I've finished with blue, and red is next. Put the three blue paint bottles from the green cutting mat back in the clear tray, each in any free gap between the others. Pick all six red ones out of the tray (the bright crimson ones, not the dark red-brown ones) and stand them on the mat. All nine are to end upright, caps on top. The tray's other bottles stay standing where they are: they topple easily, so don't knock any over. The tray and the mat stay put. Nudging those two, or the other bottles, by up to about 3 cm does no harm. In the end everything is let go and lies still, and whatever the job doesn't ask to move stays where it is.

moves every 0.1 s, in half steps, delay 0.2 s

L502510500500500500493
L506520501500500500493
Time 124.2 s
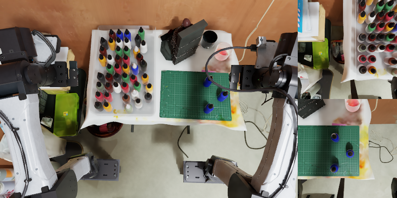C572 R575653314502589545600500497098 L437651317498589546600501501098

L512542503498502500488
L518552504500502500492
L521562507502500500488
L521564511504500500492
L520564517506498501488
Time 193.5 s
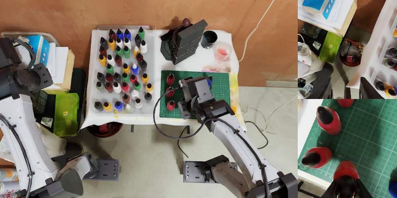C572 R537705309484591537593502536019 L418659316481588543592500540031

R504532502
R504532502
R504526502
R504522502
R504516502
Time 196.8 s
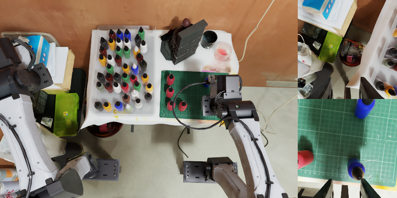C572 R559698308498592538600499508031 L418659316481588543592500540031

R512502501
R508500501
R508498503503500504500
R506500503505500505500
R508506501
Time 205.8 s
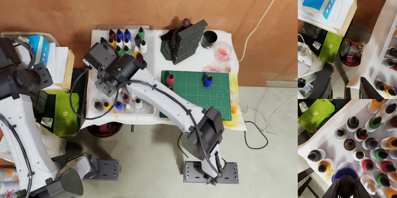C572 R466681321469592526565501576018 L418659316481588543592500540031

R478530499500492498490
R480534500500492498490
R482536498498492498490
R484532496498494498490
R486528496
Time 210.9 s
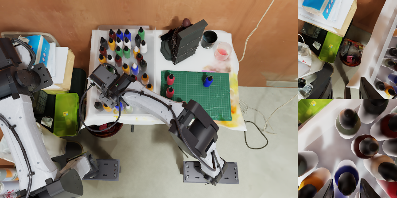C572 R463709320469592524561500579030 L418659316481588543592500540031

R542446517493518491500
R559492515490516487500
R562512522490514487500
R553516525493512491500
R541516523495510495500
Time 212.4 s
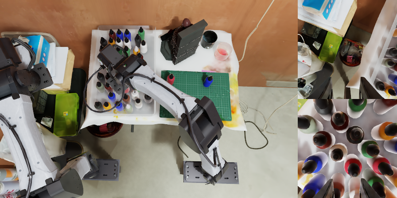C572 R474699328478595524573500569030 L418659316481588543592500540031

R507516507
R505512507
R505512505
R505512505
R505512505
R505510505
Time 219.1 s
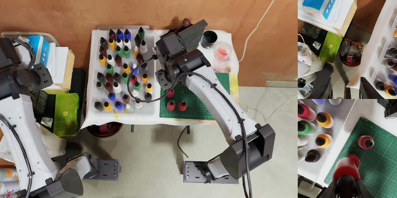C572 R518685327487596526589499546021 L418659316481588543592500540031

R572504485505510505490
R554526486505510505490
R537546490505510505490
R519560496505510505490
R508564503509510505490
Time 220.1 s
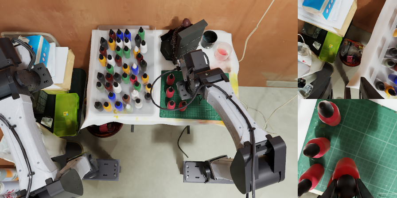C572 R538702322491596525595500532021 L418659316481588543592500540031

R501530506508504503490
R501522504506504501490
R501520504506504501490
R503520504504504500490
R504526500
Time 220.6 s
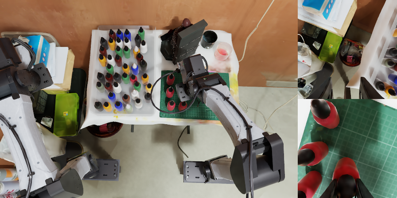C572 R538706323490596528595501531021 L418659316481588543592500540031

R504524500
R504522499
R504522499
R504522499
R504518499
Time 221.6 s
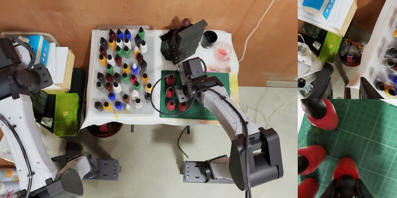C572 R537711324490595529595501530021 L418659316481588543592500540031

R504498500502502500517
R502496500
R502494500
R502494500
R502496500
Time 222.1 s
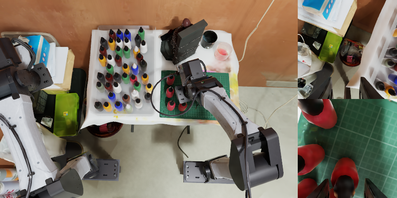C572 R538713323490595529596501529039 L418659316481588543592500540031

hold
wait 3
R500482500
R500466500
R500426500502504500500
R501388506504510500500
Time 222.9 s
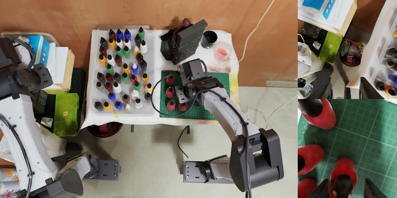C572 R538712323490595530596501529039 L418659316481588543592500540031

R515388512506518501500
R531410510502522500500
R557464511496524500500
R572498517494524497500
R573512527496520498500
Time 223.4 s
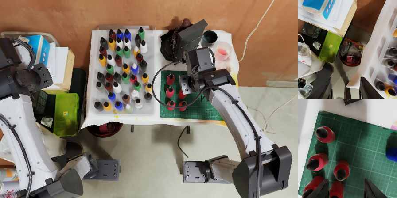C572 R540693327491592537598501521039 L418659316481588543592500540031

R566518534500516500500
R552520537500510500500
R540518537502506500500
R526518533502502500500
R522516531504502500500
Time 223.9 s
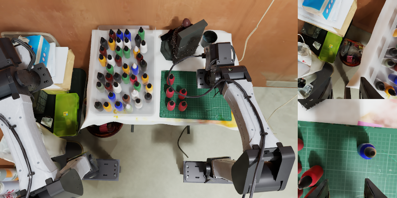C572 R555694330498593537600500504039 L418659316481588543592500540031

R520516531504502500491
R519518528502502502491
R511520522500500502495
R508522519
R506520517500498502500
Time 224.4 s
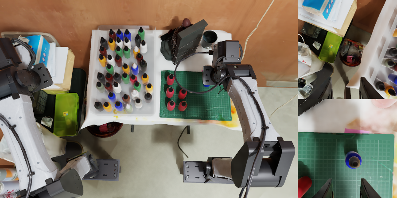C572 R562696335501592539600499498031 L418659316481588543592500540031

R506522517
R504522513500498502500
R501526512
R501528510498498502500
R501528512
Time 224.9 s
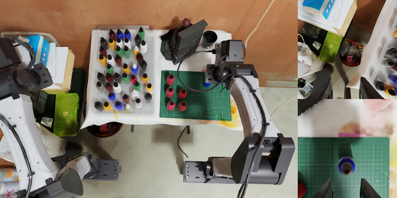C572 R565697337503591541600499496031 L418659316481588543592500540031

R499524510
R497520508
R495516507
R495516505
R495516505
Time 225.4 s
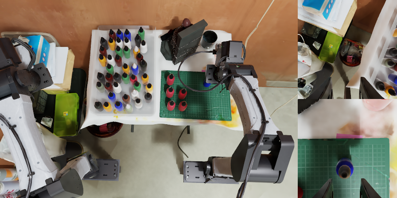C572 R566699337503591541600499495031 L418659316481588543592500540031

R494514503
R494508503
R496502501
hold
hold
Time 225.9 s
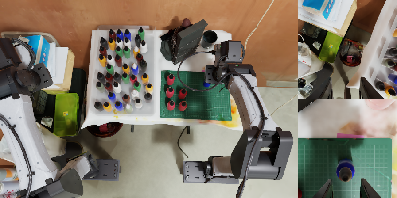C572 R566701338502592540600499497031 L418659316481588543592500540031

hold
hold
R500522500
R498542498
R498558498
R500558502
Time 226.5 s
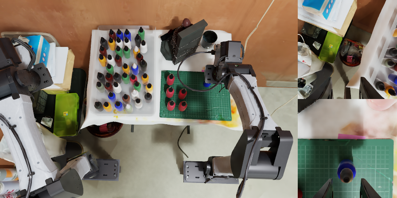C572 R565702338501592540600500497031 L418659316481588543592500540031

R499530510
R500508514508502501500
R500494514508502501500
R499494508
R500496502
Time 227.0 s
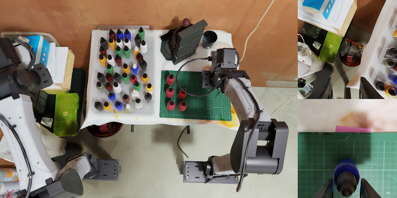C572 R565711337501593538600500497031 L418659316481588543592500540031

hold
hold
hold
R500496500500502500470
R500496500500502500470
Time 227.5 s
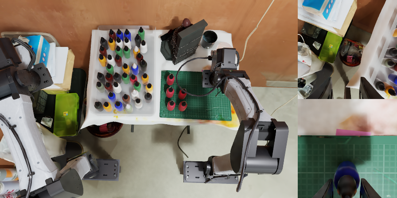C572 R565711338501592539600500497031 L418659316481588543592500540031

R500496500500500500483
R500496500500500500483
R500496500500500500483
R500478500
R500460500
R500438500
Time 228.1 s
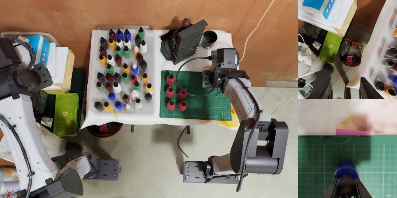C572 R565711338501592539600500496019 L418659316481588543592500540031

R500418504
R500422504
R500438500
R501464494
R499478492
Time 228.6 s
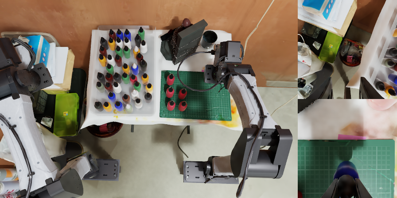C572 R565701339501592540600500496019 L418659316481588543592500540031

R500482496
R500480502
R499478506
R499478508506500499490
R501478508506500499490
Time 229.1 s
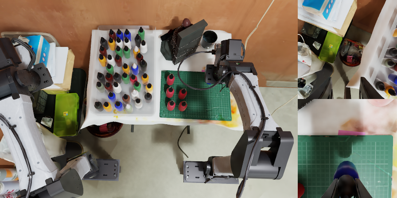C572 R565700337501593537600500496019 L418659316481588543592500540031

R501482508506500499490
R501488504
R502496502
hold
hold
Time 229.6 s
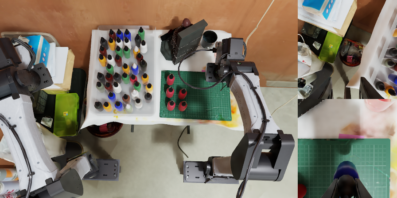C572 R565697338501592539600500496019 L418659316481588543592500540031

hold
R490496501
R482492500500496500490
R460484497500490500490
R438476494500486500490
R425470491500484500490
R421466490498484500490
R425466489498486498490
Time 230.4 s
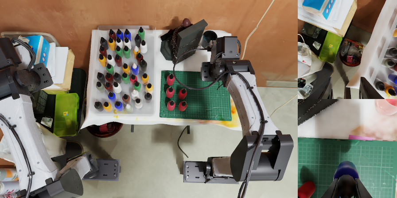C572 R558694338498592540600501502019 L418659316481588543592500540031

R427468487496486498490
R427476485496488498490
R429480485495488495490
R427488485493488495490
R427496489493488495490
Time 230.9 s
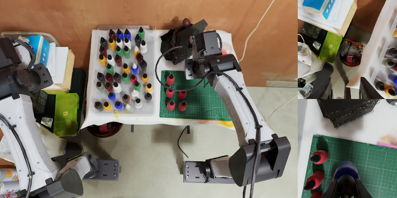C572 R542686338492590542599502515019 L418659316481588543592500540031

R425512489491488495490
R423524489491486493490
R423526490491486493490
R420524494493486493490
R420520496495488495490
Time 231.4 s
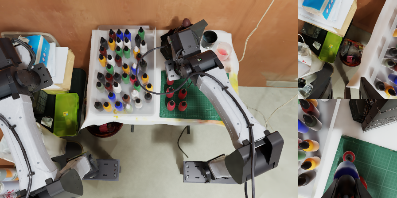C572 R523681335486591540596502528019 L418659316481588543592500540031

R420520496497488496490
R420520494497488494490
R420522496497486494490
R420522496497486494490
R420524496495486493490
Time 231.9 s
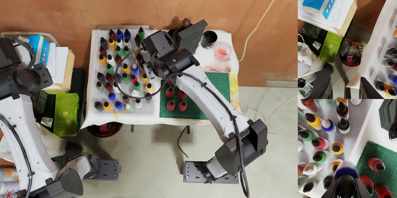C572 R505681334481591538592502540019 L418659316481588543592500540031

R428524497495488491490
R436524496495490491490
R452528496495492491490
R462528495495494491490
R468528496497494492490
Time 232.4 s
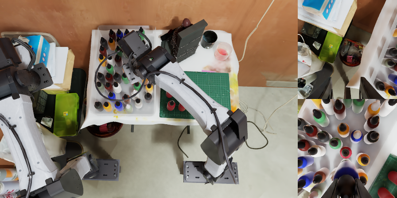C572 R489681333477590536587502550019 L418659316481588543592500540031

R468528498497494492490
R470532498497494492490
R474536499497496492490
R480538500497496492490
R482538500497496492490
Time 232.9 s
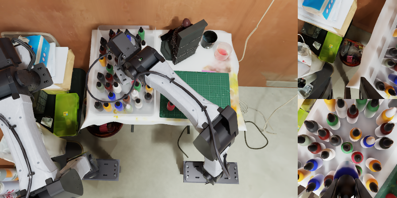C572 R482681332476590535584502554019 L418659316481588543592500540031

R482536502499496494490
R481536504499496494490
R483532504499498494490
R485532504499498494490
R485530504499498494490
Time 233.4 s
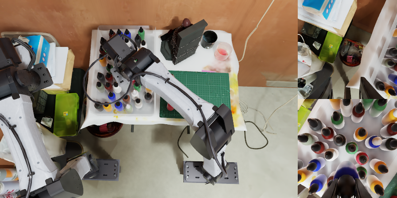C572 R479683332476591533583502555019 L418659316481588543592500540031

R489528505
R489526505
R491526505
R491526505
R493526505
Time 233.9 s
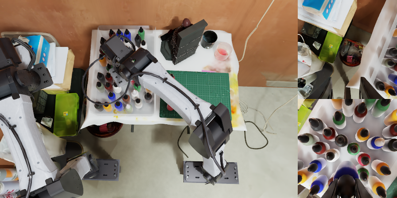C572 R478684332476591533583502556019 L418659316481588543592500540031

R494526503
R496524503
R498514504
R500504504
hold
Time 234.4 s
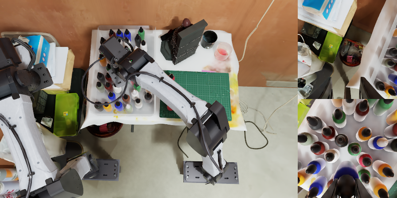C572 R477687332478592532583501556019 L418659316481588543592500540031

hold
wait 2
R500522496
R501544494
R501572492
R501574494
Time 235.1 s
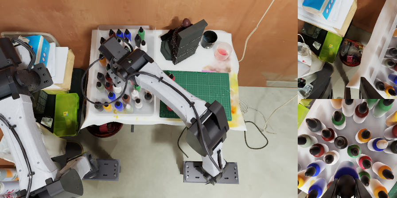C572 R477689332478592533583500556019 L418659316481588543592500540031

R496550500
R493536505505500507490
R493532505505500507490
R496534503
R498530502
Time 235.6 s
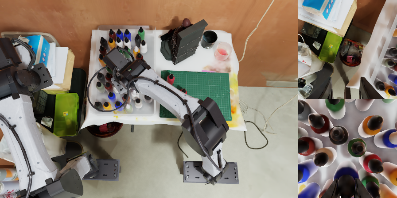C572 R478702331480593531583499556019 L418659316481588543592500540031

R498524502
R500524500
R500526498
R502528496
R505530495
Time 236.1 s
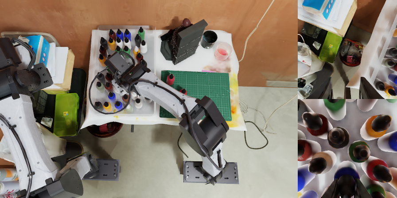C572 R477706332477592533583500556019 L418659316481588543592500540031

R505530495
R505524495
R505518495
R505514495
R505512495
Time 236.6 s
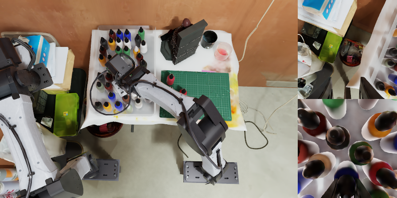C572 R477709332477591534583500556019 L418659316481588543592500540031

R505512493498500498514
R505512493498500498513
R505508495498500498511
R502502498
hold
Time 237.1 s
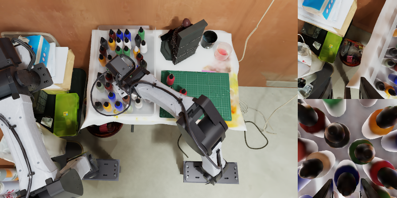C572 R477711332477592533583500556031 L418659316481588543592500540031

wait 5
R500484498
R500466498
R502432502500504500500
R501400506502508502500
R509408511502512502500
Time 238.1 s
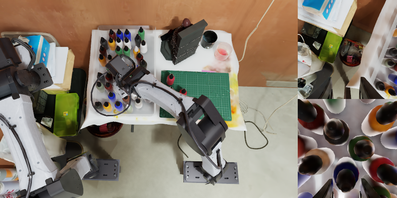C572 R478711331479592532583500556031 L418659316481588543592500540031

R521430511500514502500
R533464510498514500500
R536480515498512500500
R535484524500512502500
R533484530502512502500
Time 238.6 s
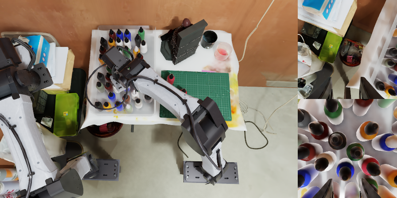C572 R478700333480592533585499553031 L418659316481588543592500540031

R525484523503510504500
R520488519503508504500
R518492516503508504500
R518496518503508504500
R516494518503508504500
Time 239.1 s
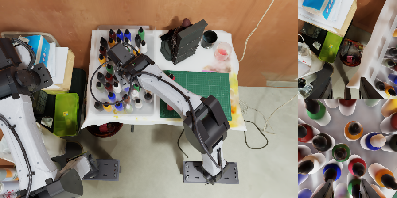C572 R482700336482593533587499549031 L418659316481588543592500540031

R514496518503508504500
R514498518503508504500
R514500516501506504500
R512498514502506502500
R509496511502506502500
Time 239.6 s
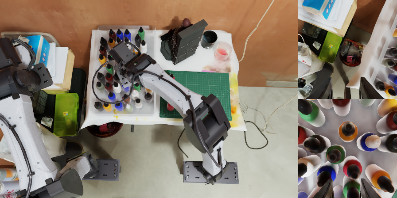C572 R484702337483592534588499548031 L418659316481588543592500540031

R507496509502504502500
R507496509502504502500
R507496509
R505496507
R505496507
R502496502
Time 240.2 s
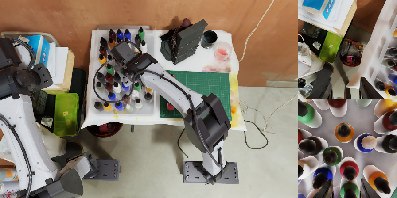C572 R485702338483592534589499546031 L418659316481588543592500540031

hold
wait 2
R502518500
R504536502
R504550502
R499550508
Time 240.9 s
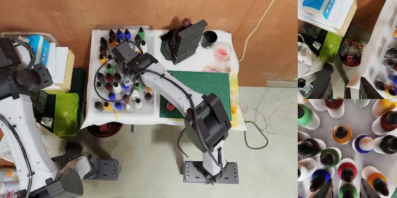C572 R485703339483592535589499545031 L418659316481588543592500540031

R493532509
R491520509
R493512509
R495512505
R498514502
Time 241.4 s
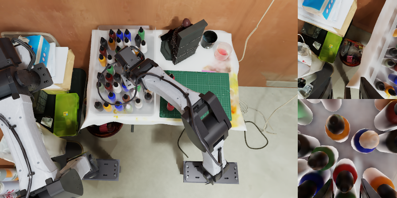C572 R486709339482592535589500545031 L418659316481588543592500540031

R500514500
R500512500
R500508500
R500504500500500500470
R500500500500500500470
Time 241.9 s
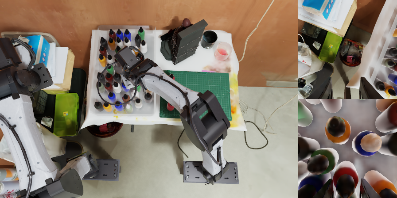C572 R486711339483592535589500545031 L418659316481588543592500540031

R500498500500500500483
R500498500500500500483
R500498500500500500483
R500476500
R500454500
R500414500
R498380502
R500376500
